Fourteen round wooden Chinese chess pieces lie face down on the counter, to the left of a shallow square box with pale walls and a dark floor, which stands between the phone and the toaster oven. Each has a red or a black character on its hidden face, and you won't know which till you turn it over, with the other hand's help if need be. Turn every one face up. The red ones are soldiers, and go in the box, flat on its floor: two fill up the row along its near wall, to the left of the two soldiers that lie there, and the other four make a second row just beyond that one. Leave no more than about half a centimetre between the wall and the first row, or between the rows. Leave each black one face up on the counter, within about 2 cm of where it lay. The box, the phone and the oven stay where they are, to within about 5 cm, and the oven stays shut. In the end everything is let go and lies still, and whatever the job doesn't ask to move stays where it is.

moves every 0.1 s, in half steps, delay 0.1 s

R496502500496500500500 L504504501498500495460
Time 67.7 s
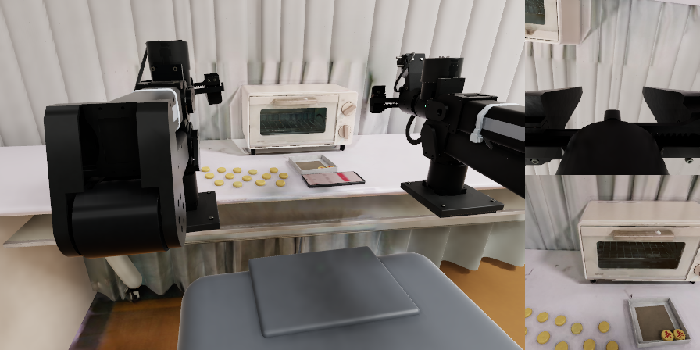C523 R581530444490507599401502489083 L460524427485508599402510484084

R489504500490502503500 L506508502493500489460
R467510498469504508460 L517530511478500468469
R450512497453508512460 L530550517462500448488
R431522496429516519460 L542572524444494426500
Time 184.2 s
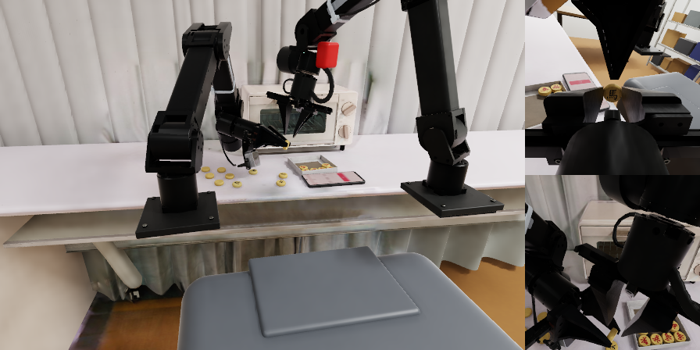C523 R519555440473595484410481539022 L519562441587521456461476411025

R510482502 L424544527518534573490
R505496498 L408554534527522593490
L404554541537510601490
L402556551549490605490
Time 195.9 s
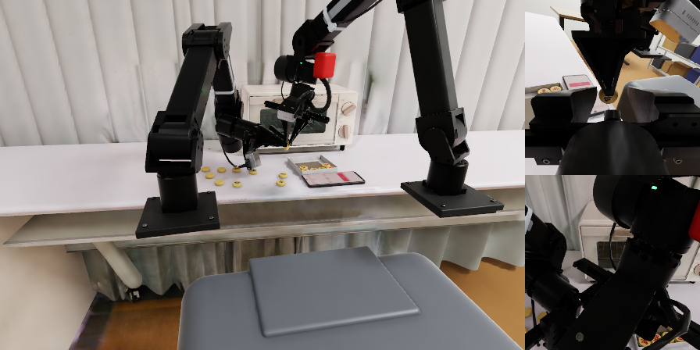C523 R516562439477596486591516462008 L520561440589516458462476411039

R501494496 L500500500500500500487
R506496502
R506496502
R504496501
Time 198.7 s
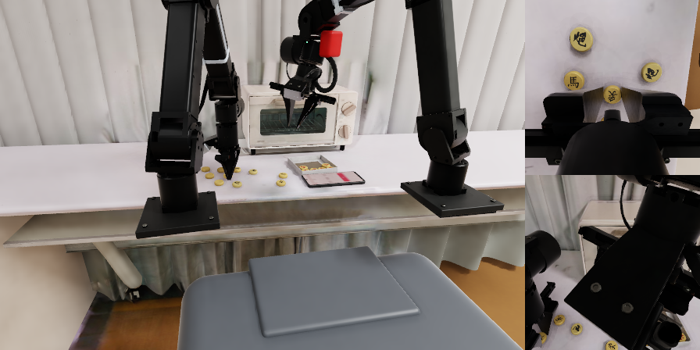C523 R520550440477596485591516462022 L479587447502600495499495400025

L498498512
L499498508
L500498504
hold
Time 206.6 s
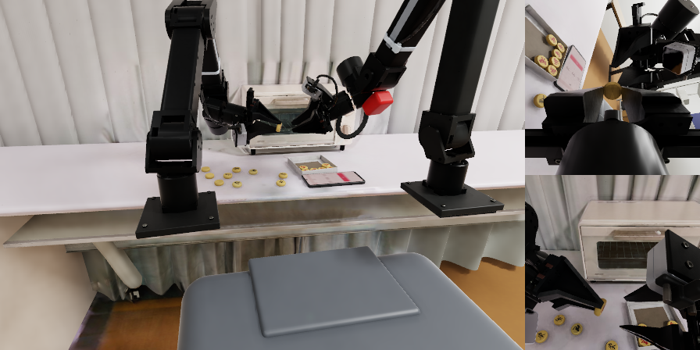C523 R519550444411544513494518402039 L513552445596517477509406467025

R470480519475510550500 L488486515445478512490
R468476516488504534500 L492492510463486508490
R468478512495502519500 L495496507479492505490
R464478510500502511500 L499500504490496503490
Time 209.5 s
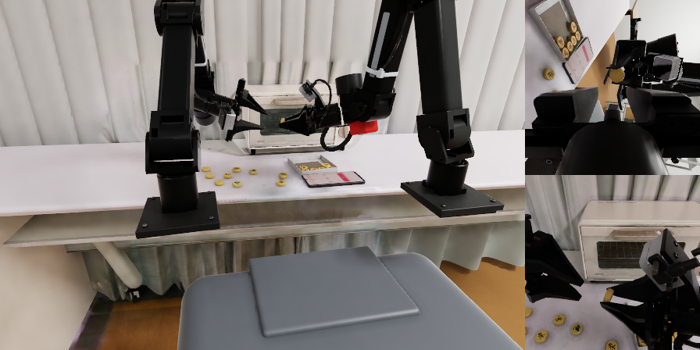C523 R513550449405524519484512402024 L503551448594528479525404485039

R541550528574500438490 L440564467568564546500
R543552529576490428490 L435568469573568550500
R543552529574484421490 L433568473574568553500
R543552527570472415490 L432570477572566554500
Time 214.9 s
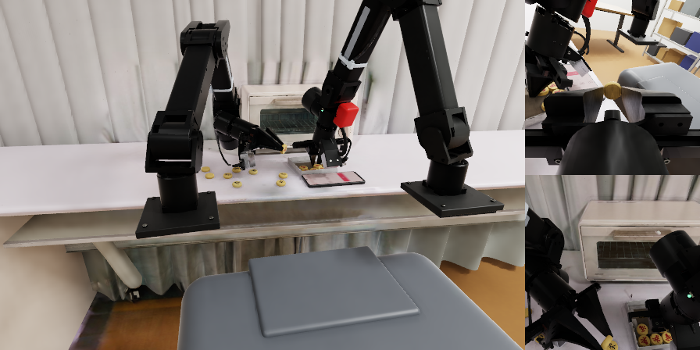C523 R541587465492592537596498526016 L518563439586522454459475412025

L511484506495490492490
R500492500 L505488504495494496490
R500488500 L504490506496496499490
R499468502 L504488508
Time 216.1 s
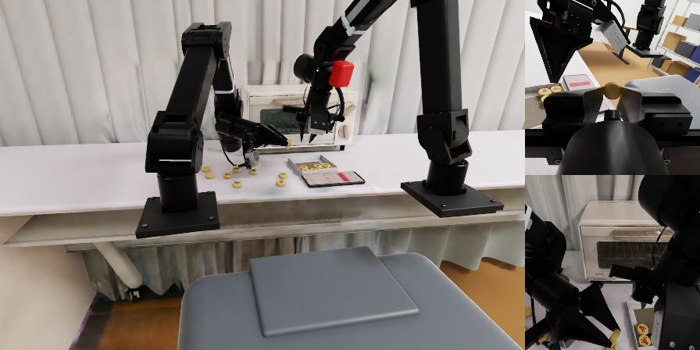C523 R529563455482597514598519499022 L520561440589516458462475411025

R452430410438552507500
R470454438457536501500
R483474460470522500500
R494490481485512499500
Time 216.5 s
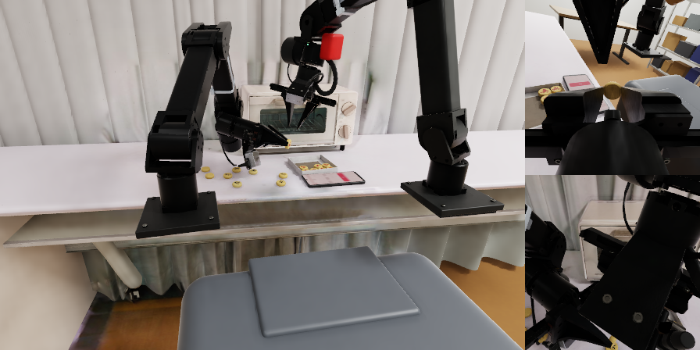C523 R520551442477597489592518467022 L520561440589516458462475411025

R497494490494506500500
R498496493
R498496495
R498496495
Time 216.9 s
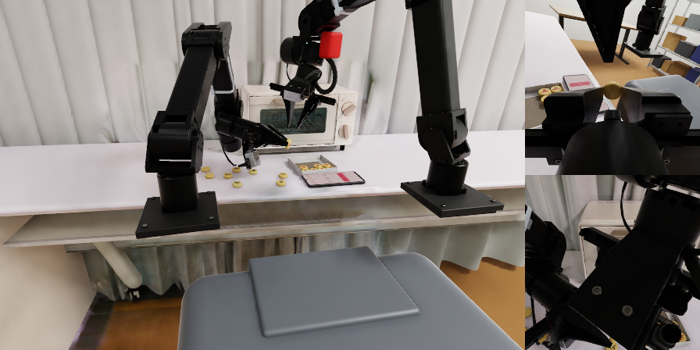C523 R520551441477596486591516462022 L520561440589516458462475411025

R498496495
R498496495
R497496497
R498496499
hold
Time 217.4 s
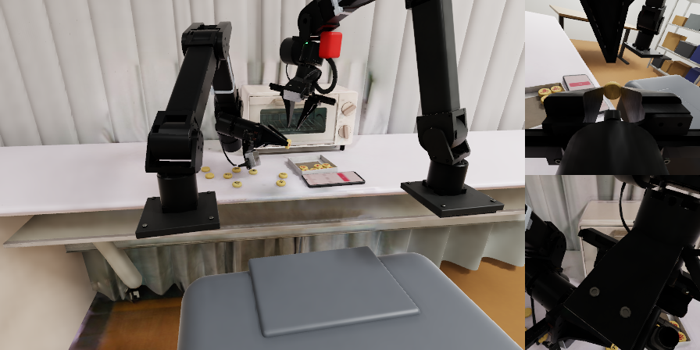C523 R520551440477596485591516462022 L520561440589516458462475411025

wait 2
R502498501499504504500 L500498500496498500490
R502496501500510506500 L497498501493498502490
R505494504499534519500 L494492504479492509490
R508494507497554531500 L490488509464486517490
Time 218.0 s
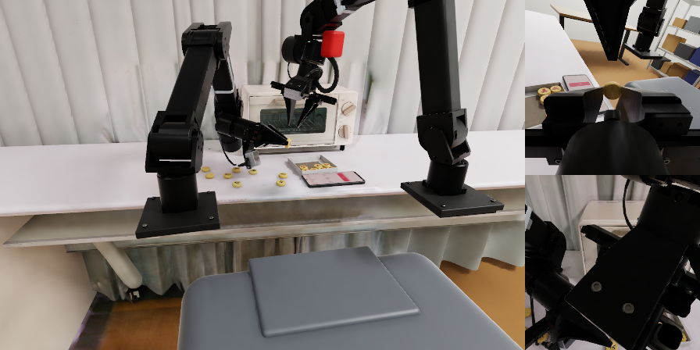C523 R520550440473595486588519457022 L520560440589516458464471411025

R505490515491574548517 L487482517449478524490
R499488519486584561517 L484480520439474527490
R491486520477582568510 L484478520432472528490
R483484524473576573500 L484478520428470527490
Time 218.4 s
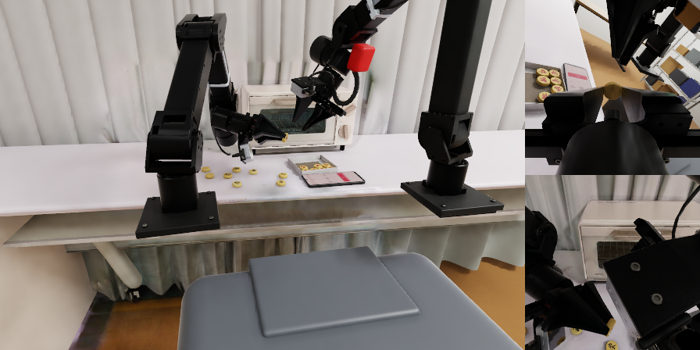C523 R523549441444583499552534422038 L517557442592516465481440422025

R478486524468562576500 L484478520426470526490
R476484523465552577500 L484478520425470524490
R472484524464540574500 L482478519424470521490
R468488522461530571500 L482478519425470519490
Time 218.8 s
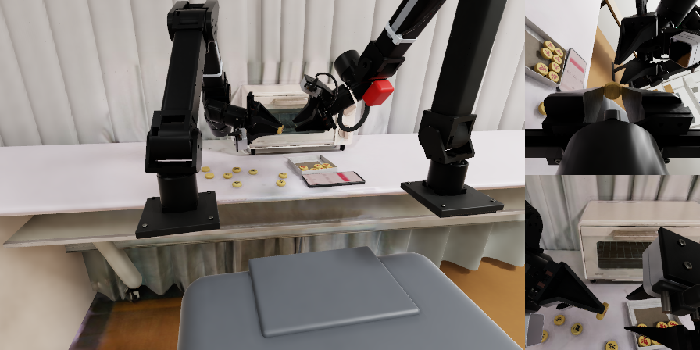C523 R520549443415552512502525403039 L514553445595517474504411455025

R469488521467518560500 L486482516434474516490
R472484519475510550500 L488484515442476513490
R470480517488504534500 L492490510463484508490
R468480512495502519500 L495496507480490503490
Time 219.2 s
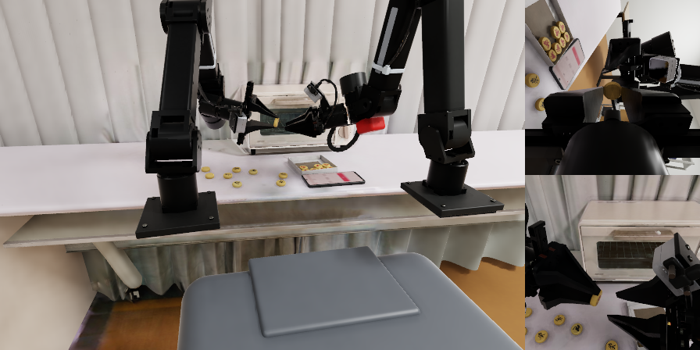C523 R515550447404524513486500401039 L511550446597518482517402494025

R465480508501502509500 L499500504491496501490
R466486511 L499500504
R477492511 L499500504498498499507
R488498508
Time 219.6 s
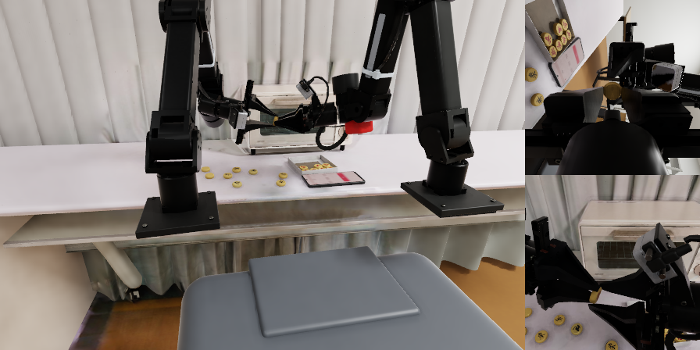C523 R509547447402518512487497401039 L511549446597518484518402500025

R497502508
R500502506
R500500506502504501481
R502500507502504501481
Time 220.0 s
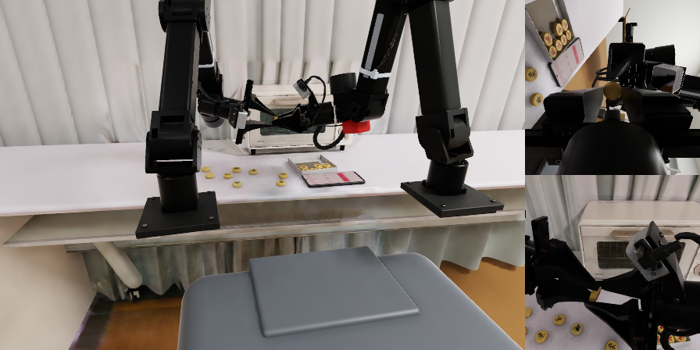C523 R508547448403519512487497401035 L511549447597518484518402501025

R502500505503504499489
R502498505
R500500504
hold
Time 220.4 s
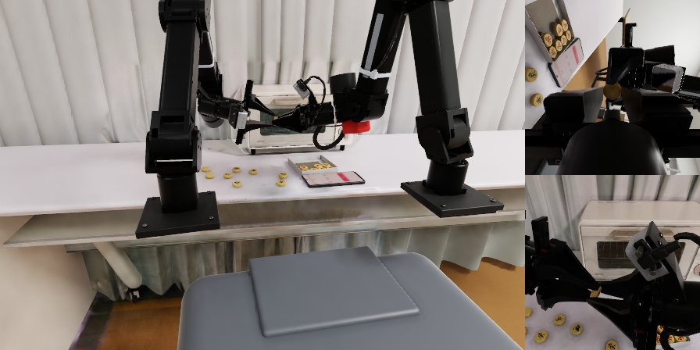C523 R507547448403519513486497401024 L511549447597518484518402501025

R501498503502502501506 L500500500500500500515
L501500498500502500515
R504500500 L494498500500502500510
R508502495 L487498500
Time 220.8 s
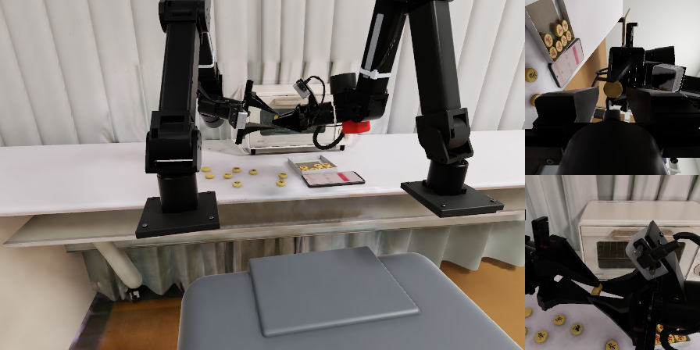C523 R508547449403519515484498401024 L511549447597517484518402501038

R518506496506498496490 L472500500507504505500
R525510496513498494490 L461504501514510509500
R526522503531500479490 L448522498535526521500
R526530510548502469490 L441538491551540529500
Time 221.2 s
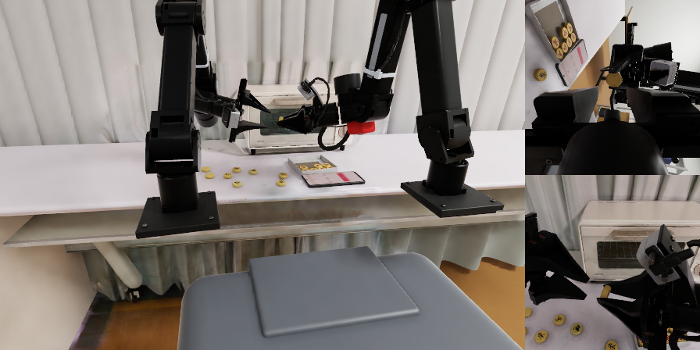C523 R512549449404521518483505402024 L505550448596522482521403494039

R531540520563502451490 L432554488566554539500
R534550523572498439490 L426564488575562545500
R536554524573488429490 L420568492578566550500
R534554523571480422490 L418566497579568552500
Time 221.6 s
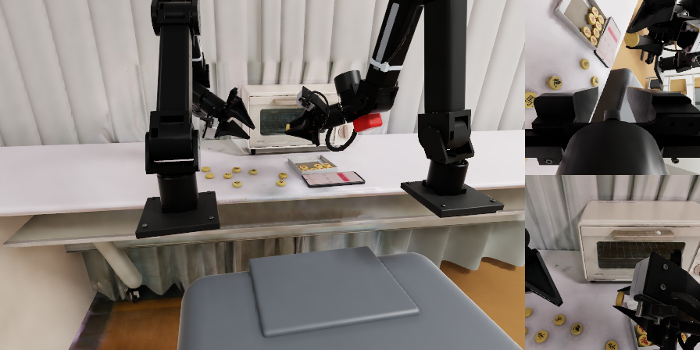C523 R517555453414541531491547412024 L492559448579554469534421449039

R534550523567470416490 L415566500573568557500
R534552523562462412490 L413566504570566560500
R535552521555452407490 L416566507564564562500
R535552519550444405490 L414564513562562563500
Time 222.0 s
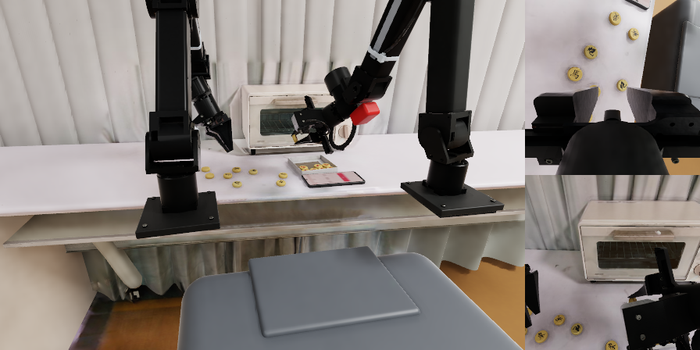C523 R523564458437566540538572442024 L478570446542587475525462411039

R536554518540434404490 L425562519549552557500
R537554516532428401490 L436558523541542549500
R536552513525424405490 L458542523528526534500
R534550511518420406490 L474524524520516520500
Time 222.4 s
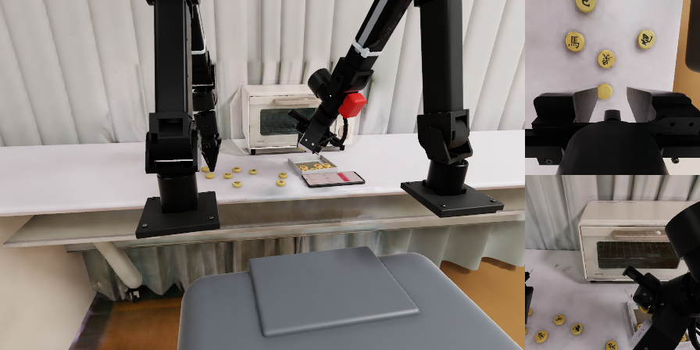C523 R529574463467585541590542486024 L467581446508599491504490401039

R528540506507436428490 L485508524513508511500
R521530501500452447490 L489502517508504507500
R512518496498472471490 L491498514506504507500
R507512492497486486490 L491498512504504506500
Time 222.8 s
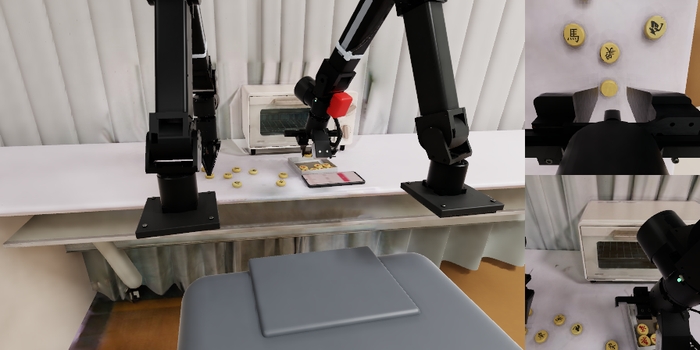C523 R534580466489591539597502523024 L465583447504600495501495400039

R503508492496494494490 L491498512504504506500
R501506492495498496490 L491498512504504506500
R499506491 L495498509505502504500
R499506491 L498500506
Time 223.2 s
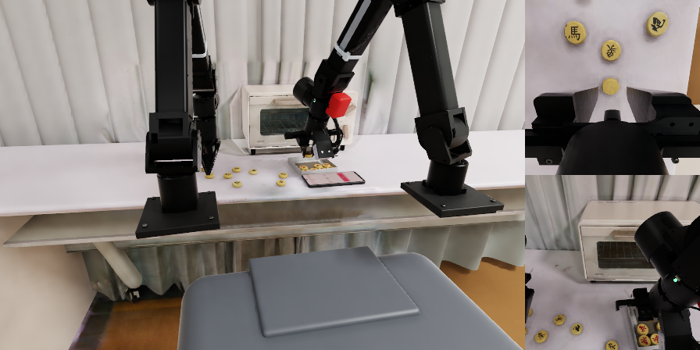C523 R535580466491591540596498527024 L464583448502600496500496400039

R500506494
hold
hold
hold
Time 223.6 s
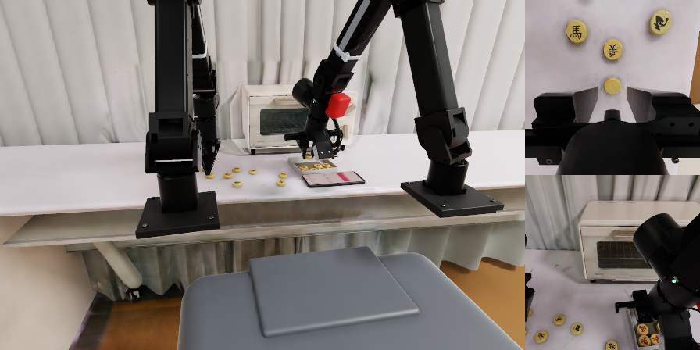C523 R535581465492592538596497527024 L464583448501600497500497400039

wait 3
R498504499 L500508500
R498508499 L500516500
R501520498 L500522500
R501530498 L500526500
R501526498499500502507 L500516500
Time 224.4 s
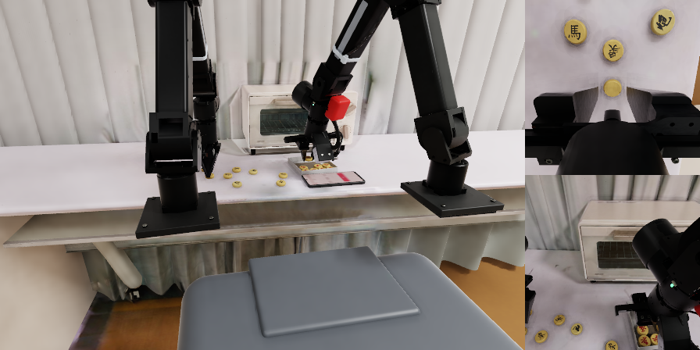C523 R535583465492593537596497527024 L464586448501600498500498400039

R500516500 L500508500
R499506502502500501514 L500504500498500499482
R501502503502500501508 L500504500498500499482
L498502499498500499489
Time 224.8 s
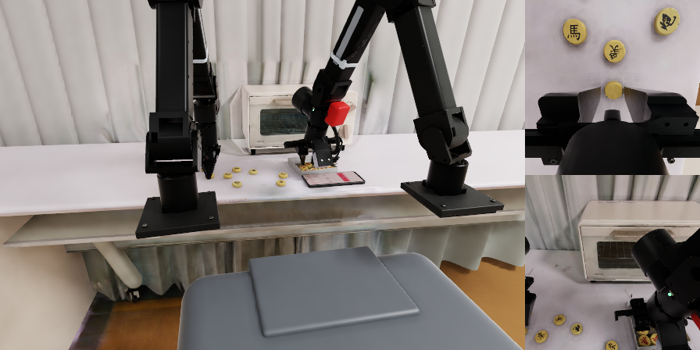C523 R535586464492593537596498527031 L464587449501600498500498400029

L499502497
L501502498
L501502498
L501502498500500500506
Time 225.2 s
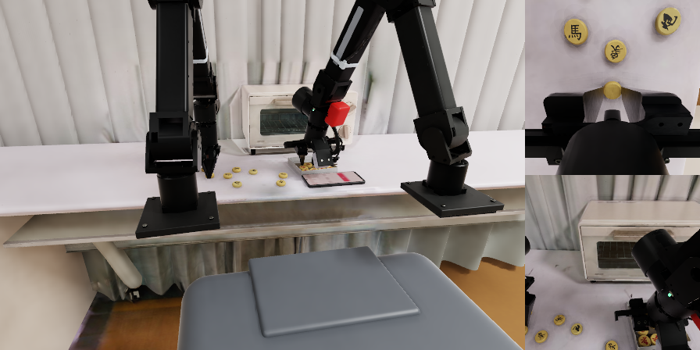C523 R535586464491592537596498527032 L464587449501600498500498400025

R499500508
R497500514
R493498525 L501488498500500500490
R490498533 L501476498
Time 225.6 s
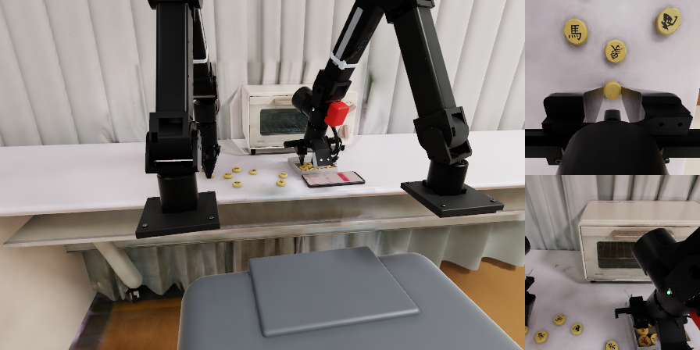C523 R534586467491592538596498527032 L464587449501600498500498400025

R494500523 L514454497493506491490
R499502508 L526438499487512483490
R501502498498500499483 L565440490472524455490
R501502498498500499483 L596448478458534434490
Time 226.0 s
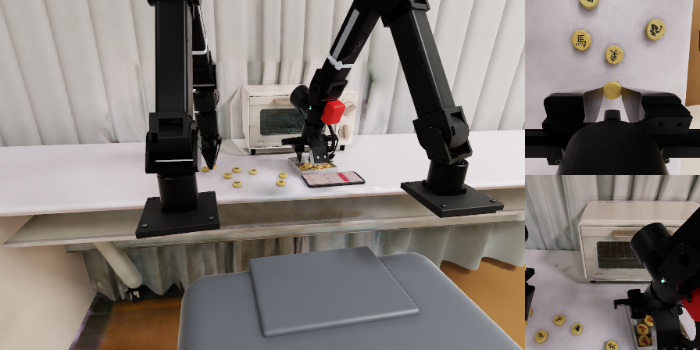C523 R533586471491592538596498527029 L468579450509599492494492400024

R500500496498500499491 L625450467450534411490
R502500490 L638446461445530401490
R503500486 L645440464450514398490
R502500484 L647436465454502400490
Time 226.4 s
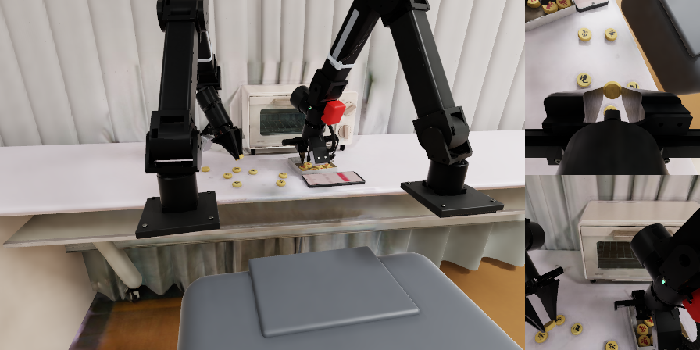C523 R534587469492592537596498527016 L491573446552575460466475409024

R501496479 L636438473462484411490
R503498474 L622440481467474422490
R505496476 L586452493477474447490
R506496479 L558464500485478467490
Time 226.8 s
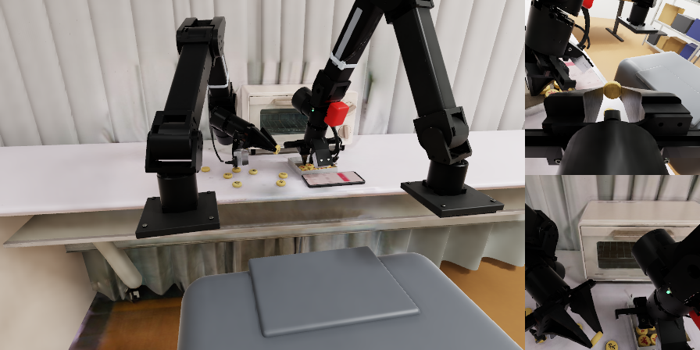C523 R535587465492593536596498527016 L515564440583528452458475413024

R503498486 L528476504493486485490
R500496496 L511486504495492492490
L503490503497496497490
L503490503
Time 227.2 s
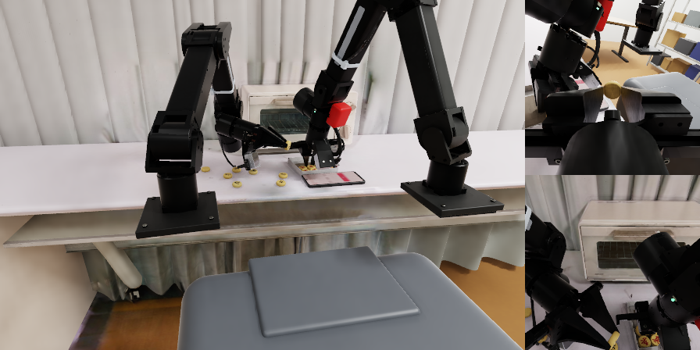C523 R536587463492593537596498527016 L520562440589518457461476411024

R498486499 L503490503494496498490
R497474501 L503490503
R497458501 L503492503
R496446500497502501500 L501496503
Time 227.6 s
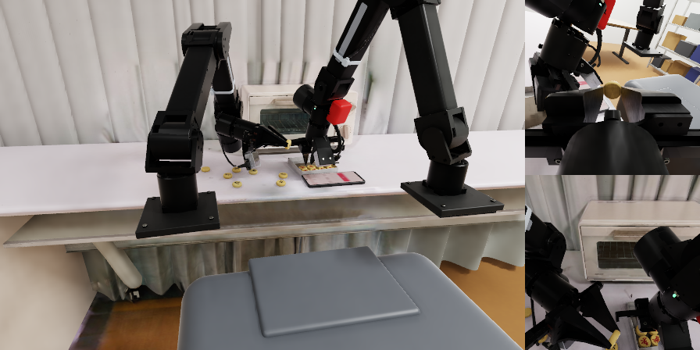C523 R535584463491592537596498527016 L520561440589516458462475411024

R487440483486512510500
R480440463473522516500
R463428433453538523506
R453416412436552528506
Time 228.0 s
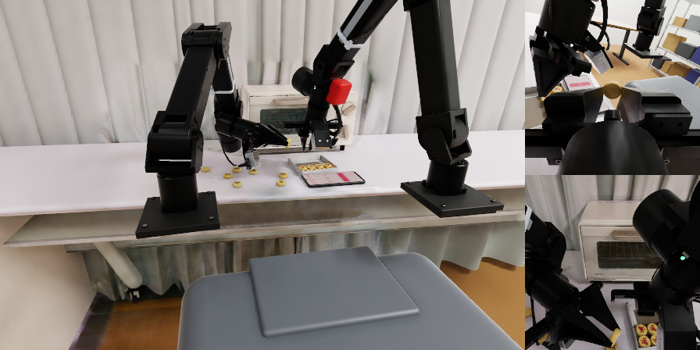C523 R532572460488595529598507517017 L520560440589516458463475411024

R451408403429562525500
R456412401425564517500
R467436422442550508500
R479456441456536503500
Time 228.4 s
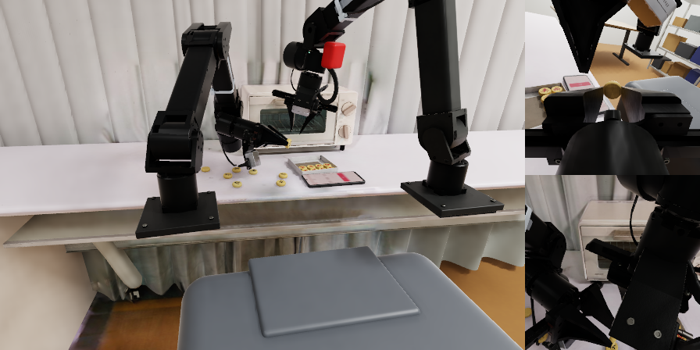C523 R522554446478597497595521477021 L520560440589516458463475411024

R491482467475520499500
R494492481485510499500
R496498492494504500500
R496498494
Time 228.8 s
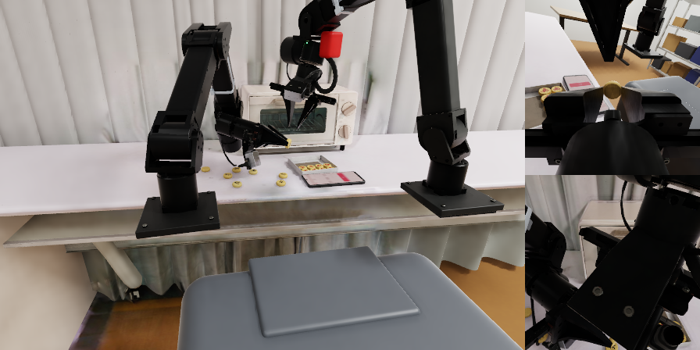C523 R520551441477596487591516463021 L520560440589516458463475411024

R495496496
R497496497
R497498497
hold
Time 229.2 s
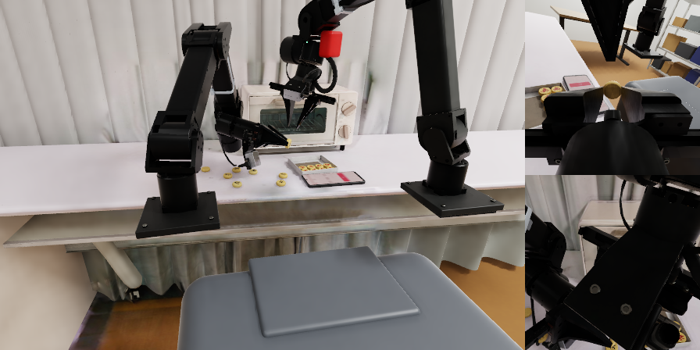C523 R520550441477596486591516462021 L520561440589516458463475411024

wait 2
R499508497
R497516497
R489540496
R481560493
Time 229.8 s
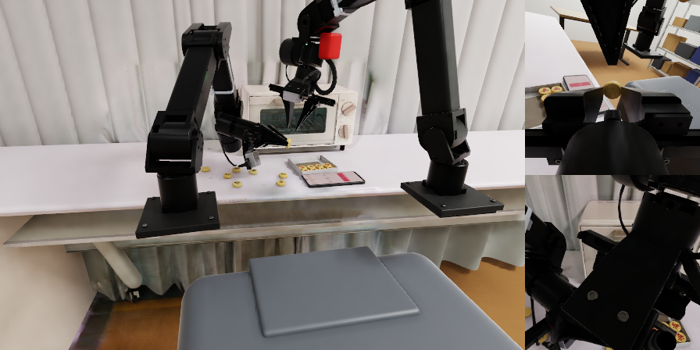C523 R519552440477596485591516462021 L520561440589516458463475411024

R482552496 L500500500500500500507
R487532500
R494514504
R499506502
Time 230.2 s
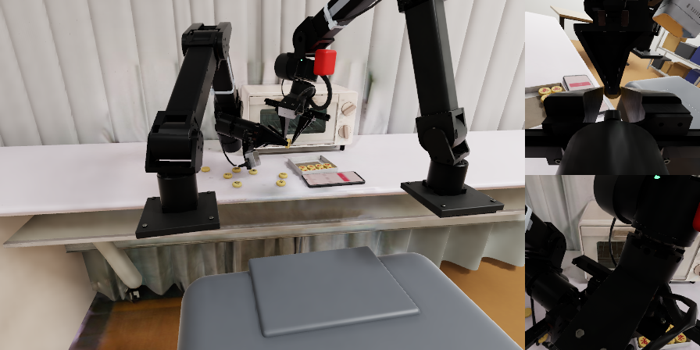C523 R516560439477596485591516462021 L520561440589516458463475411025

R501504503500500500485
R501502503500500500485
R501502503502500501493
hold
